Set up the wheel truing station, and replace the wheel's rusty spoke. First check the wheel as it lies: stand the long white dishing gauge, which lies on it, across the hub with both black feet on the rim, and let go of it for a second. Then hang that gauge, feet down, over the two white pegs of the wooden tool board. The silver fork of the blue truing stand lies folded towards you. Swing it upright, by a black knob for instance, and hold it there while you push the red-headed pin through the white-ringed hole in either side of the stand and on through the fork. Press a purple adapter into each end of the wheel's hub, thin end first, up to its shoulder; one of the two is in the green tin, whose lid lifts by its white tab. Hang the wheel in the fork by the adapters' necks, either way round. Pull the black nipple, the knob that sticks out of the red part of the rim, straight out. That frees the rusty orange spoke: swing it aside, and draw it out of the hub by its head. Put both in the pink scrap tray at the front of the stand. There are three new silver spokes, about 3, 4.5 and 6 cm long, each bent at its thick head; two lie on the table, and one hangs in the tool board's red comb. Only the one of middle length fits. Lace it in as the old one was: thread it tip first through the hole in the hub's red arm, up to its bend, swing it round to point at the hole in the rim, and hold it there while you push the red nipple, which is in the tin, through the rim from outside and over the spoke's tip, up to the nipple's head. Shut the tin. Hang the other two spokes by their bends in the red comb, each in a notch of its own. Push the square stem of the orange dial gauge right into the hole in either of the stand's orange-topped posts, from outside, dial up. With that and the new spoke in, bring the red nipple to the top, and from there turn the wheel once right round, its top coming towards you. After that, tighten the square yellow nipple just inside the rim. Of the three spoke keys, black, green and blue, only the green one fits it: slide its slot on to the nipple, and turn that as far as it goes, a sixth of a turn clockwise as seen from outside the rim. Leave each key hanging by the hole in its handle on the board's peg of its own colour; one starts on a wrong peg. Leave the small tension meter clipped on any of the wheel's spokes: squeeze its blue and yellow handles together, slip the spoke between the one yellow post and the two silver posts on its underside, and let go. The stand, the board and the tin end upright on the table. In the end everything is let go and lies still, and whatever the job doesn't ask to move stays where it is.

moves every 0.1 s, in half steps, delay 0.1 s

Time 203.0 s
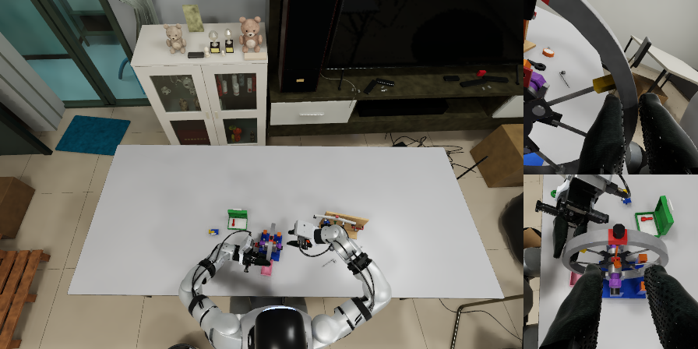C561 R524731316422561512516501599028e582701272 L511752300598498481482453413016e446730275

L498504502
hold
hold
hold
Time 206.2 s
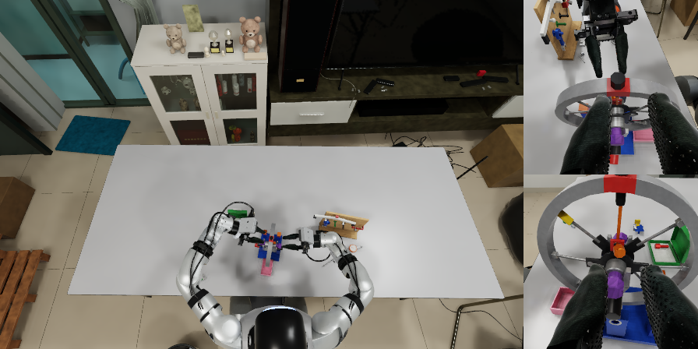C561 R521754319403525502503502600023e579725276 L505736318586550487484500401024e448709281

L501498506
L502498502
L502498502
L502498502
hold
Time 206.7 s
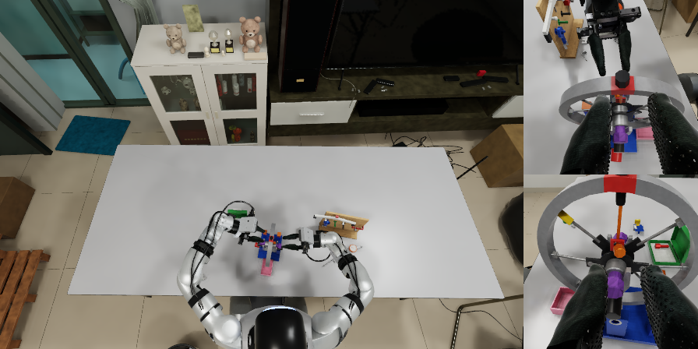C561 R521754319403525502503502600023e579725276 L505736319585551487485501401024e449709282

hold
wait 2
R487504501500502500500
R477508501500506502500
R471510500500506502500
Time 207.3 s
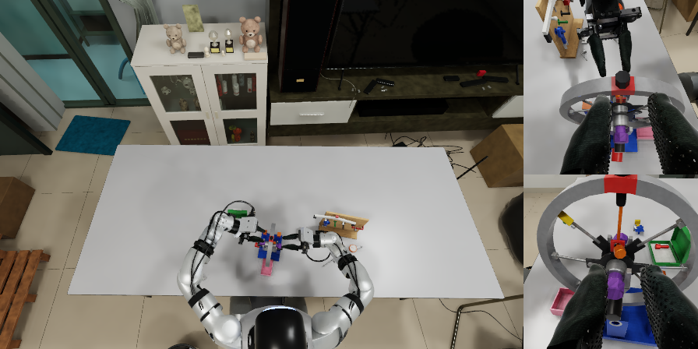C561 R520754319403525503503502600023e579725276 L505736319585551487484502401024e449709282

R472510498
R476508499500502498500
R480508498
R486506497
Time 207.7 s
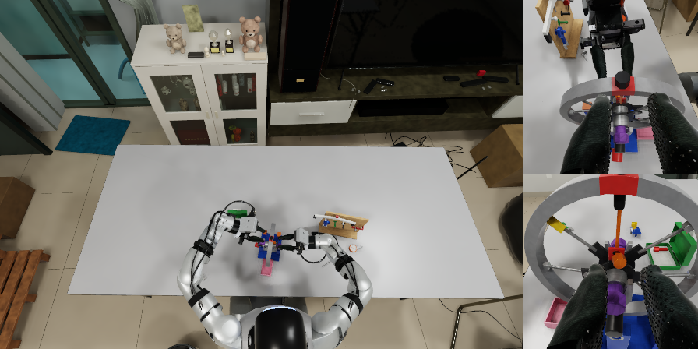C561 R516755319403524506507502600023e579726277 L505736319585551487484502401024e449709282

R486504499
R482504500
R482504500
R488504499502498500476
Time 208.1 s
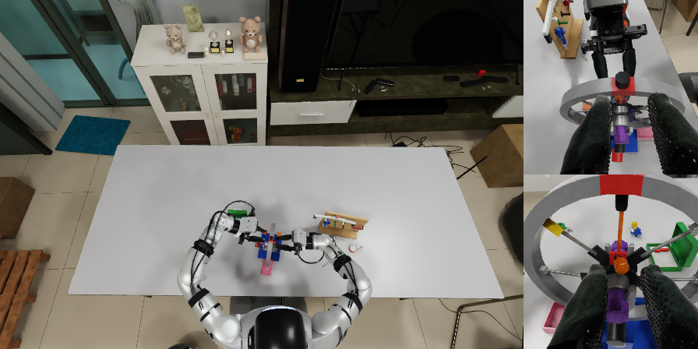C561 R514756319403524506507502600023e578726277 L505736319585551487484502401024e449709282

R494502499502498498476
R496502499502500498490
R498502502502500498491
R498500500502500498491
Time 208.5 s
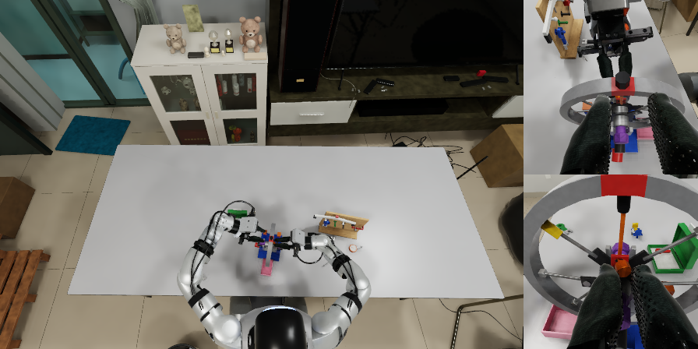C561 R513756319403524506507502600010e578726277 L505736319585551487484502401024e449709282

R498500500502498498491
hold
hold
hold
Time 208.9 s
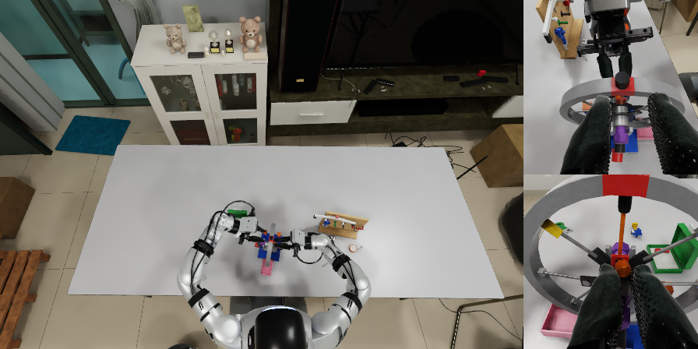C561 R513756319403524506507501600010e578726277 L505736319585551487484502401024e449709282

hold
L513506499
L523510497
L528514496
L522514495
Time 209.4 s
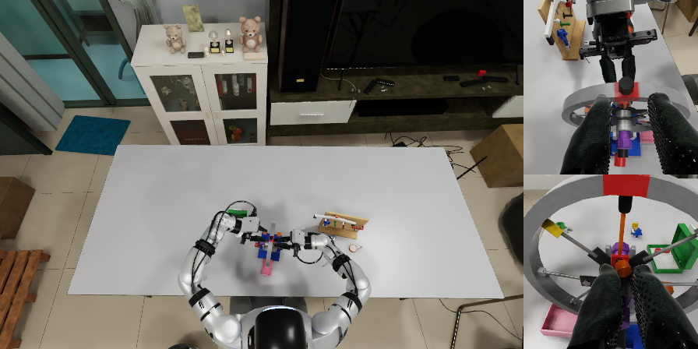C561 R513756319403524506507501600010e578726277 L508736319585551488485503401024e450709282

L517514496496500499500
L513516495
L512514494
L510514494
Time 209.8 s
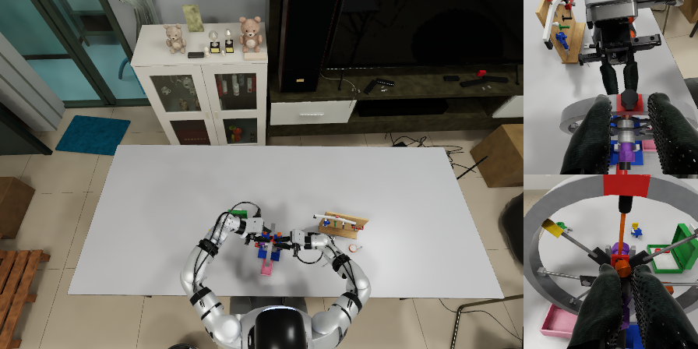C561 R513756319403524506507501600010e578726277 L511737319586550488485503401024e451710283

L512514492
L512514492
L508512493496502501475
L501510494496502501475
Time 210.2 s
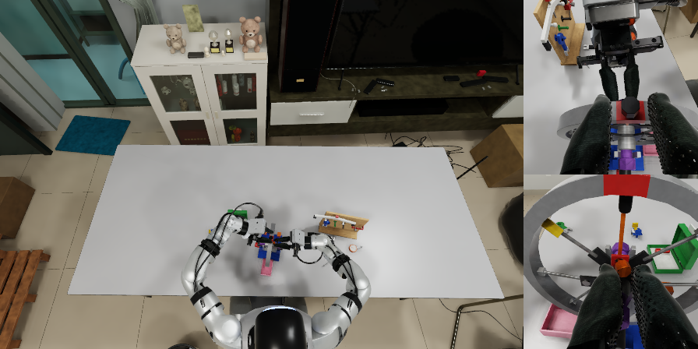C561 R513756319403524506507501600010e578726277 L513738319586550488485503401018e451710284

L499508496498500502488
L499508496498500502489
L499508496498500502489
L498508498
L498506498
L498506498
L498506498
L498506498
L498506498
L498506498
L498506498
L498504498
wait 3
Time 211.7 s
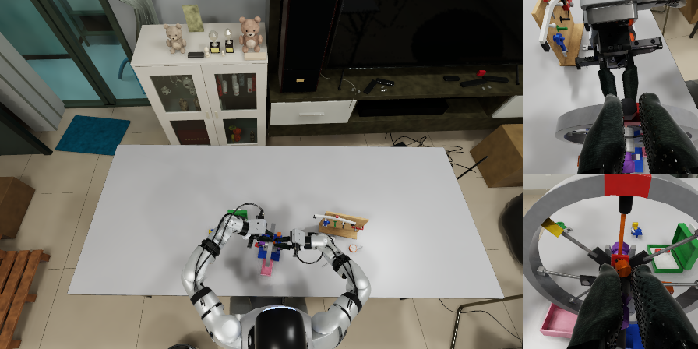C561 R513756319403524506507501600010e578726277 L513739318586550488485503401012e452710284

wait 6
L500496500
L500488500
L500478500
L500468500
L502456500
L502444500505502495490
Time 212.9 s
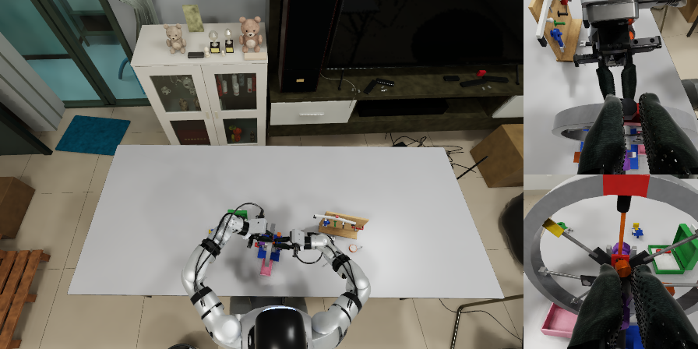C561 R513756318403524506506501600010e578726278 L513738318584552487485499401012e452709284

R503502503 L504450501508502493490
R503502503 L505462503508502493490
R503502503 L505470503508502493490
R503502503 L507470506508502493490
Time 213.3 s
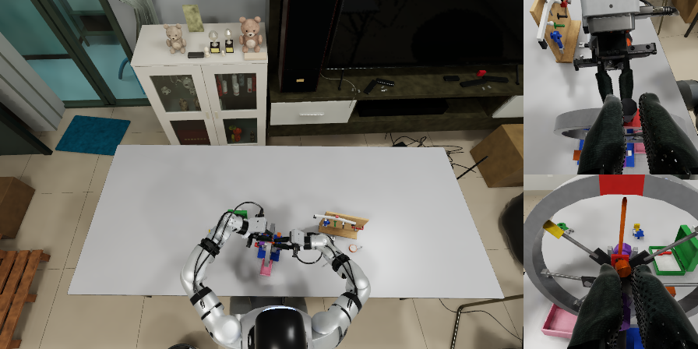C561 R513756318403524505506501600010e578726278 L512735317584553487485498401012e452707283

R503502503 L507470504508502493490
L507470504508502493490
L503480503508500493490
L502490502
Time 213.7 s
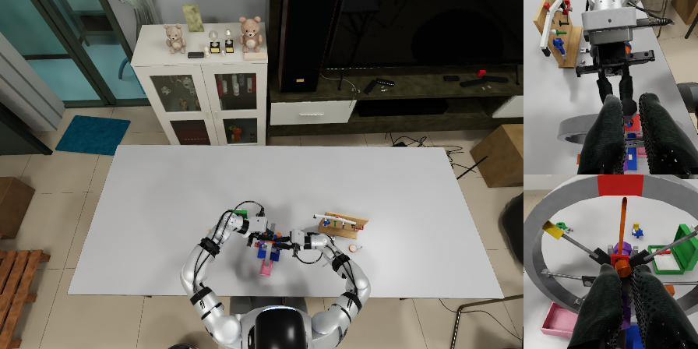C561 R513756319403524506506501600010e578726278 L513733318585551487484501401012e452707283

L502494502
L502500500
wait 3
L497492479513504507490
L494484456525508516490
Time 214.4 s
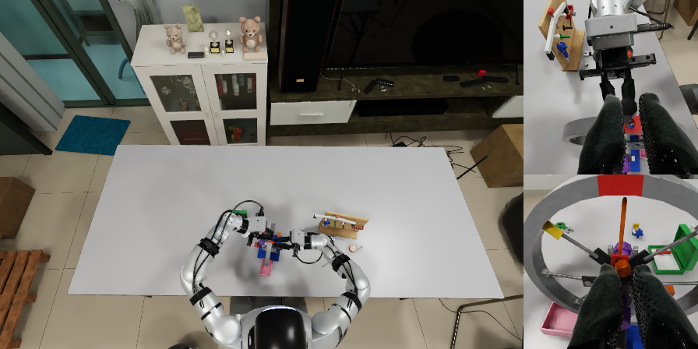C561 R513756319403524506506501600010e578726278 L513731318585551488484504401012e451706282

L492490437537510518490
L493504429540512515490
L492526426540514505490
L492538426542516497490
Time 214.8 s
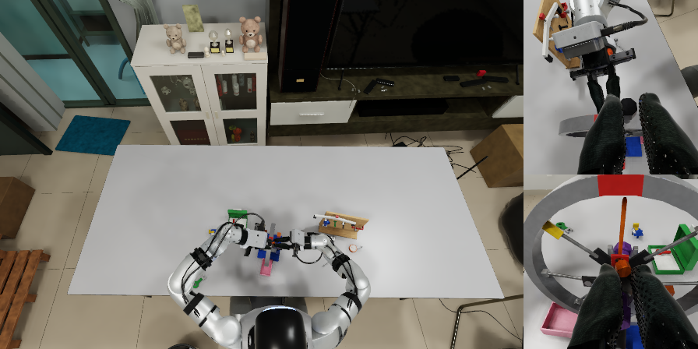C561 R513756319403524506506501600010e578726278 L511729308581559496479522405012e444702275

L497530448528512496490
L494534452526512495490
L490546451526512494490
L482552451526510495490
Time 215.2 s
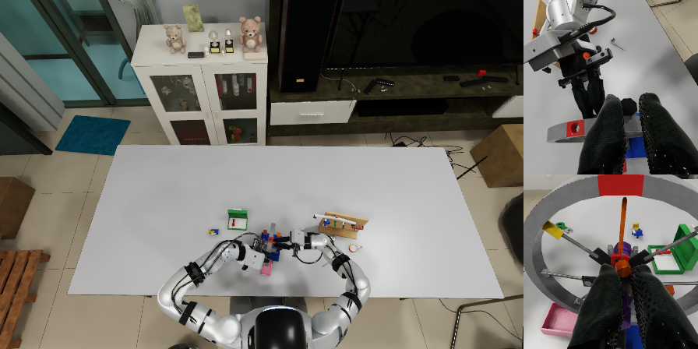C561 R513756319403524506506501600010e578726278 L509735299583556502475540412012e438704267

L485554447525512499490
L481560449524508501490
L475570445524508503490
L484548460516508503490
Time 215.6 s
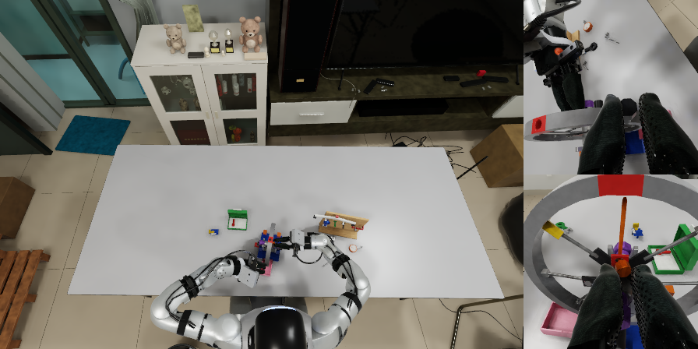C561 R513756319403524506506501600010e578726278 L506744291583554508473554420012e434706259

L487552468514508503490
L486566472516506503490
L478586469517504506490
L488586491518506502490
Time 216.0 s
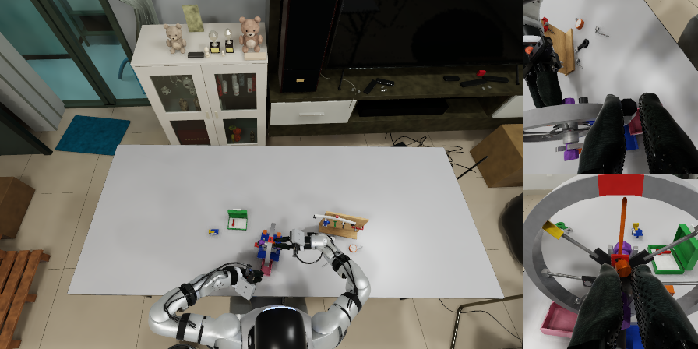C561 R513756319403524506506501600010e578726278 L503753287583554512470562428012e433709256

L500584510515506495490
L507584522512506492490
L507580532510504494490
L509570535508506493490e522568531
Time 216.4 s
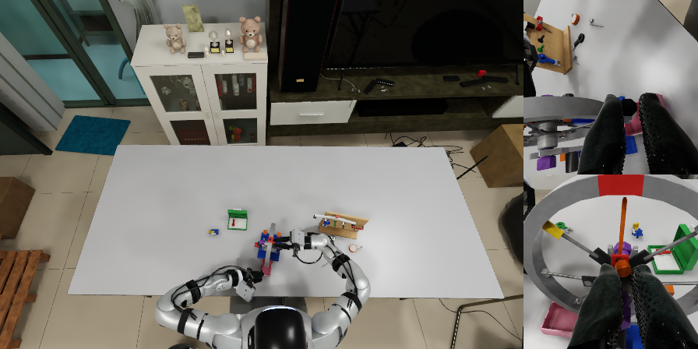C561 R513756319403524506506501600010e578726278 L504766290586549514470571436012e434717261

L507560532503504495490e521558523
L505546526503502495490
L502530521
L500530508500502498490
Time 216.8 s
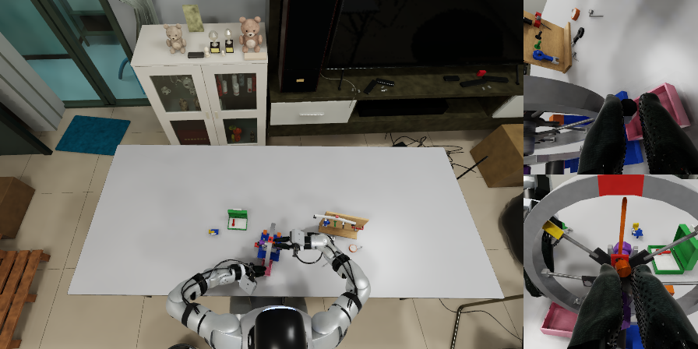C561 R513756319403524506506501600010e578726278 L506775296588545514472575439012e438727266

L501528504
L502528500500504500490
L500526498
L501526496498502500490
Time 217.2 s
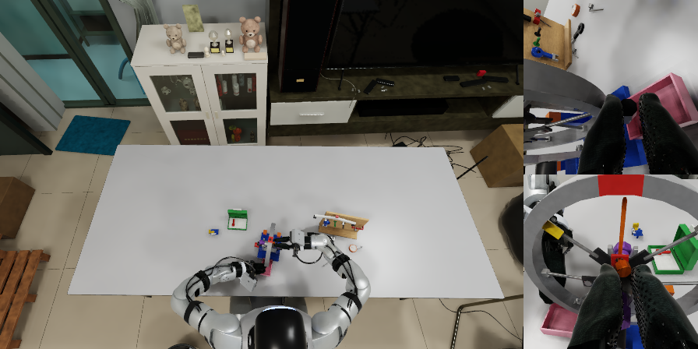C561 R513756319403524506506501600010e578726278 L507778299589543515473576441012e441730268

L501526494
L499526494498502500490
L499522494
L498518489
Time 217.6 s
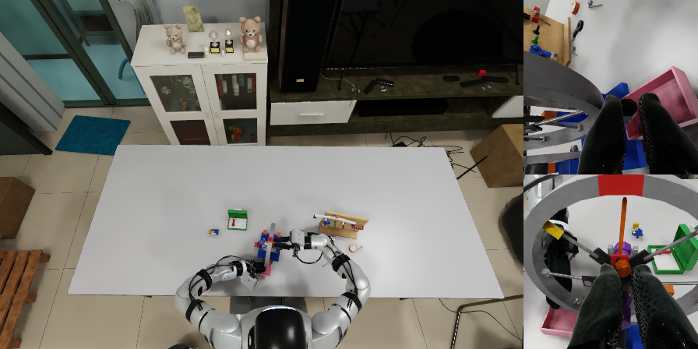C561 R513756319403524506506501600010e578726278 L508781300589542515474577442012e442732269

L499514487
L499512485
L499512485
L499510485496502501514
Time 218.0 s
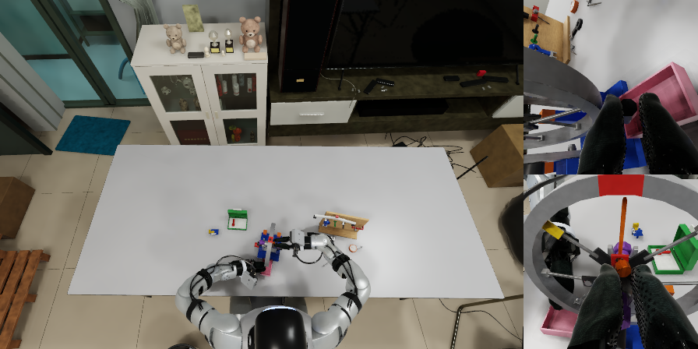C561 R513756319403524506506501600010e578726278 L508781301589542515473577442012e443733269

L499510485496502501509
L500508490496502499506
L500504492
L499502496
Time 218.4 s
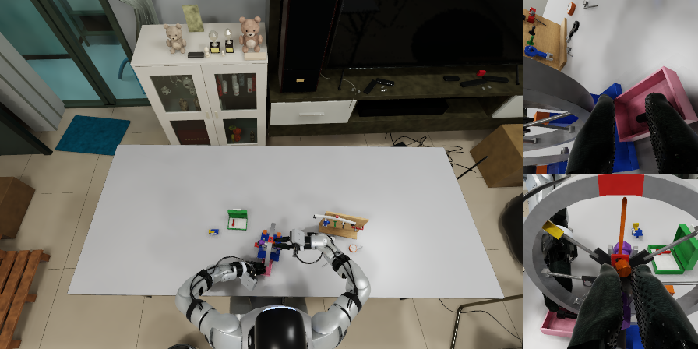C561 R513756319403524506506501600010e578726278 L508782299590542514473576441020e443733269

hold
hold
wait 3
R500500500502512498491 L486494499
R500498498505524497491 L470486495
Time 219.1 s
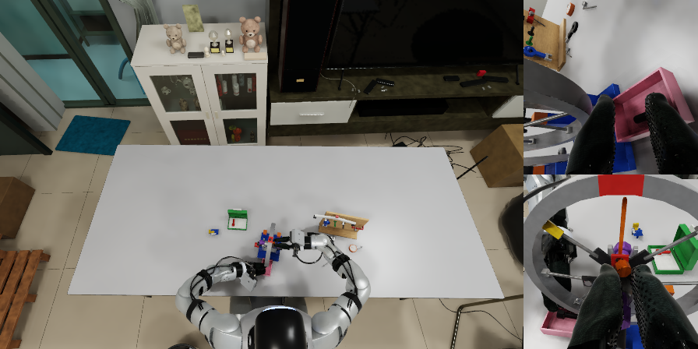C561 R513756319403524507507501600010e578726277 L507782299590542513473576441020e442733269

R497498493507532495491 L460480495
R494498490507532495491 L462478494
R493498492508530493491 L478484497
R493498492508530493491 L494490501
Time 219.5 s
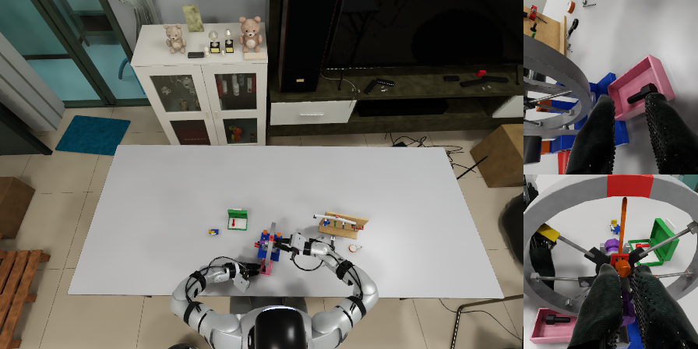C561 R514756319407526527527496596010e582724273 L500780298589543513473575440020e440730267

R495498495504520482491 L501494504
R493498492498508473491 L501496506
R497498495495502466491 L501496506
R497498493491502465491 L501496506
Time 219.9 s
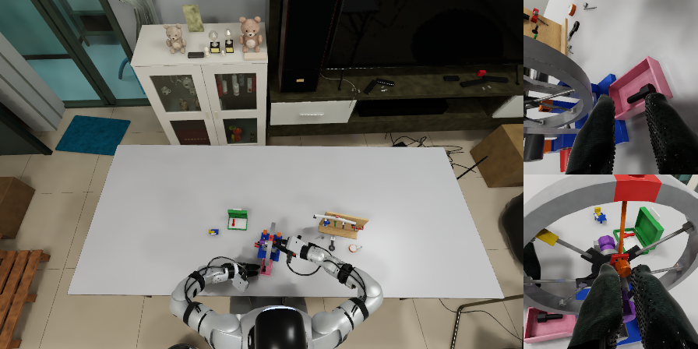C561 R514755319415537538536489593010e584719272 L500780297590542513473576440020e439729267

R497500493489502465491 L499496504
R497500495489502465491 L499498504
R497502495489502467491
R497502493491502467491
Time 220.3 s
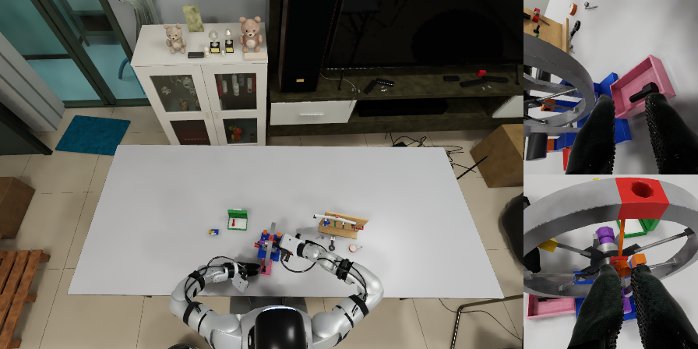C561 R514754319425556537535485593010e582713275 L500779298590542513473576441020e439729267

R497502493491502465491
R499502494491502465491
R499502494489502465491
R503500497491504465491
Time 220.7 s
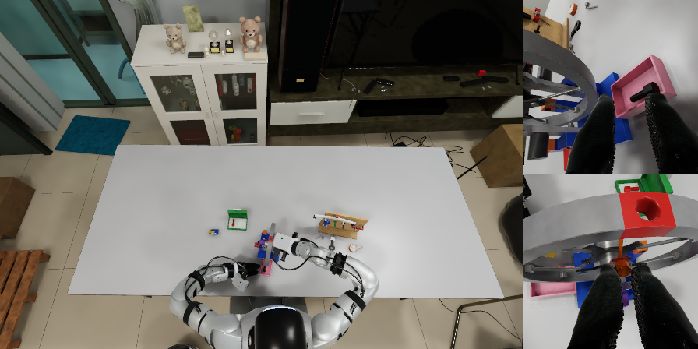C561 R513754318439571534532482593010e577708280 L500779298590542513473576441020e439729267

R502500498491504465491
R504500501491504465491e452482530
R504500501491504465491e446484529
R502496500493504466491
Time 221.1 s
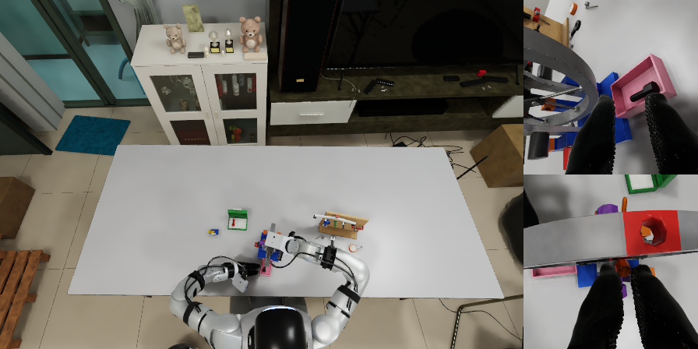C561 R513754318456584531528480594010e569703285 L500779298590542513473576441020e439729267

R508498502494506464491
R508500500494504464491
R512504501494504464491
R516504500492504463491
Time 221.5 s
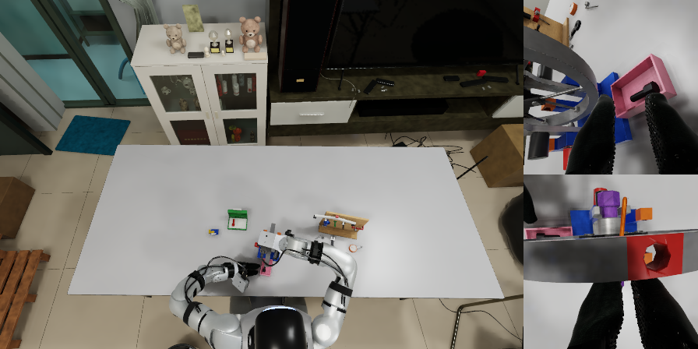C561 R514754318476593529525477594010e559700289 L500779298590542513473576441020e439729267

R523504497491504465491
R531504499494504464491
R537502500497504469491
R535500500498504473491e474468490
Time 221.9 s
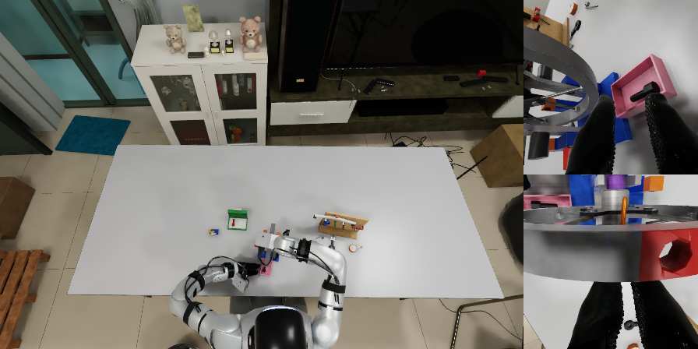C561 R518755316496597524522478595010e551697290 L500779298590542513473576441020e439729267

R533498499499502477491e478466487
R519502498497502487491
R517506498497502493491
R513502499
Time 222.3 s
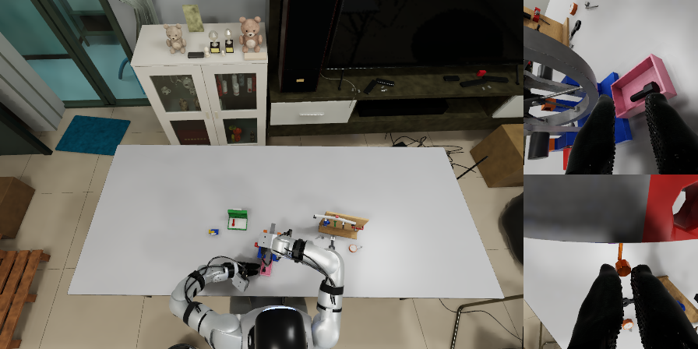C561 R523755316508597523520476595010e548693288 L500779298590542513473576441020e439729267

R515500499501500496491
R516500502e500484492
R516500500e500482492
R513500499498500498491
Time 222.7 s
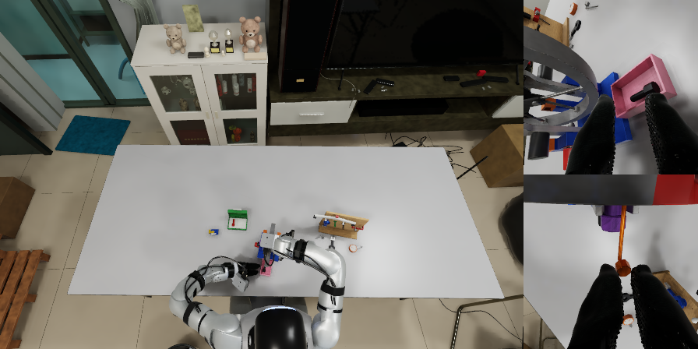C561 R526755316510597523520476595010e549692288 L500779298590542513473576441020e439729267

R506504499
hold
R499498506
R498496508
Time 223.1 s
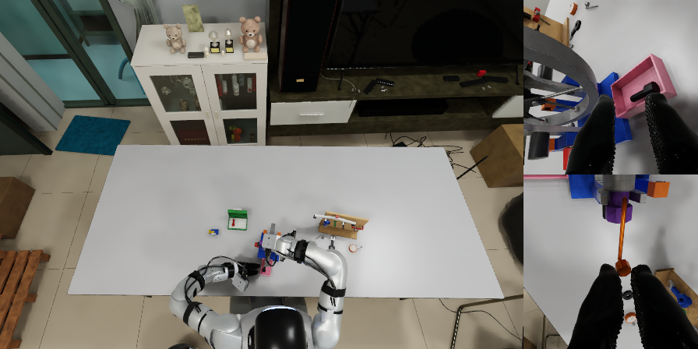C561 R527756315510597520520478596010e549691287 L500779298590542513473576441020e439729267

R498496508
R499496506
R499498504
hold
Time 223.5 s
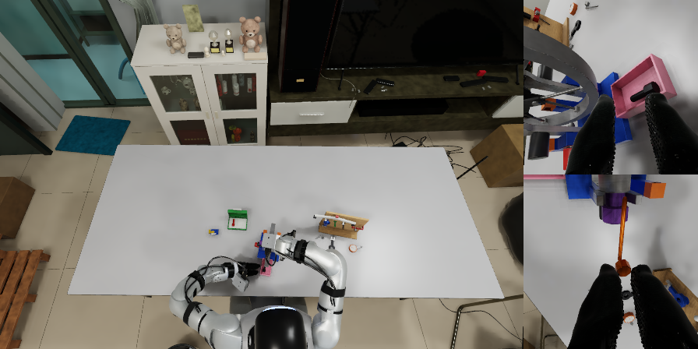C561 R527755315510597521520477595010e550690287 L500779298590542513473576441020e439729266

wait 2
R517494477490502510491 L489494493495488495500
R537490453479502520491 L478488487490474488500
R533492454480502518491 L480486487492476488500
R518500455483492523491 L481484492493474486500
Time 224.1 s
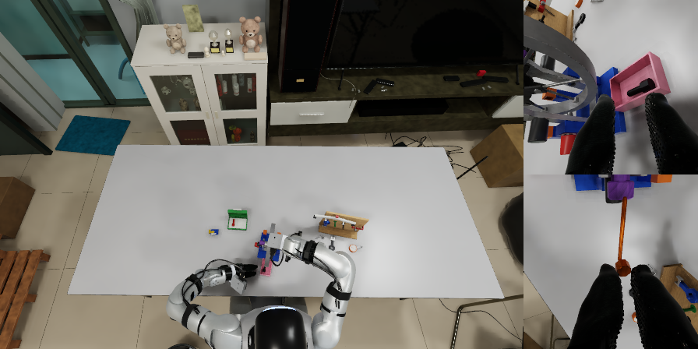C561 R532754312504599515524484596010e556689285 L497778297590540520481575436020e437728264

R510504457483488531491 L479480493489470483500
R511508461489484539491 L473480502486462480500
R500514465493478539491 L476478515486460479500
R492518472500472539491 L482480535486460479500
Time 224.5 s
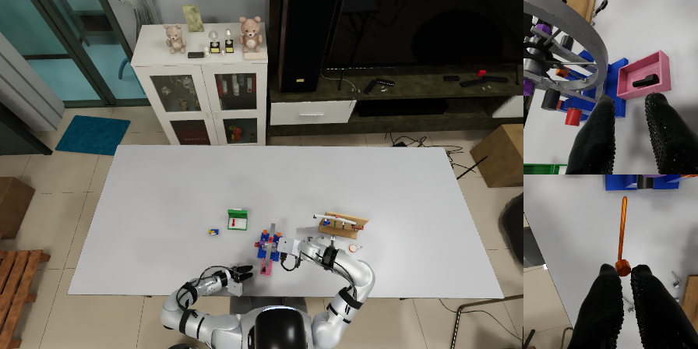C561 R535754306485599507522496597010e569691279 L493775297588533535501572430020e435726259

R487518477504470538491 L481482547486460479500
R482520482511466535491 L485482558486460480500
R479520483513464534491 L484484562484460480500
R477522485518464531491 L488492543489474487500
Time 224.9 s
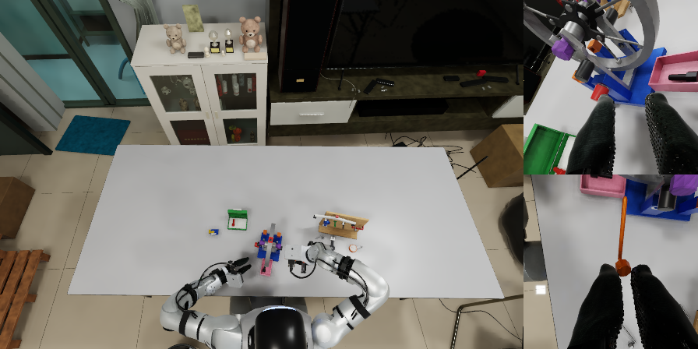C561 R534758303463593506508496600010e579696273 L490771306581526553526564428020e435727258

R474522486520464529491 L496496518493488492500
R472526488523464528491
R470526489525462526491
R469528493525464524491
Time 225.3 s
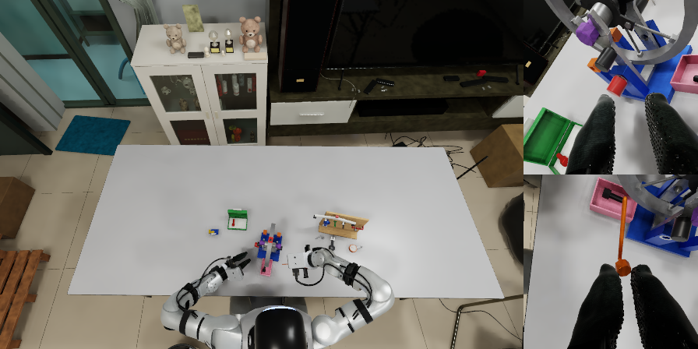C561 R530763300447584507489485598010e583701270 L490771310578524558535560428020e435727258

R468528497527466525491
R459536499529468525491
R455540500529470525491
R447544507529476525491
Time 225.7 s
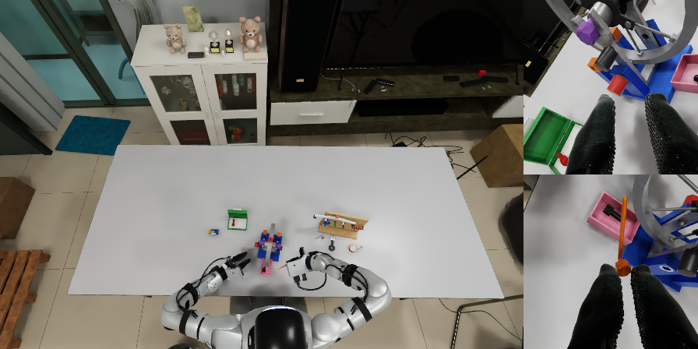C561 R525770300435575508473467591010e583707272 L490771310577524559535560428020e435727258

R448544513528482521491
R452538514525488518491
R469522510516494512491
R476516507510496510491
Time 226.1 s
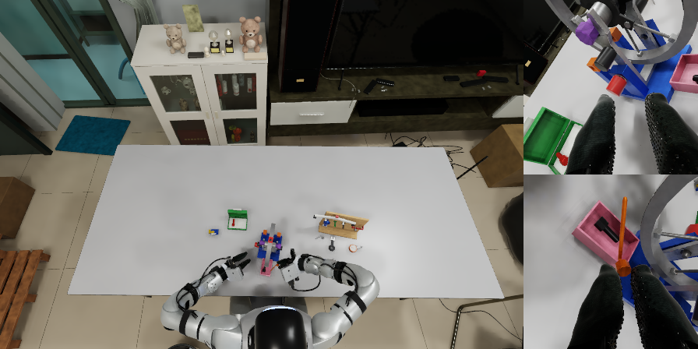C561 R517778302426567512468451581009e580716277 L489771309577524559535560428020e435727258

R476516507508498508491
R472518504506498510491
R476512505507500508491e493530503
R480508506505500507491
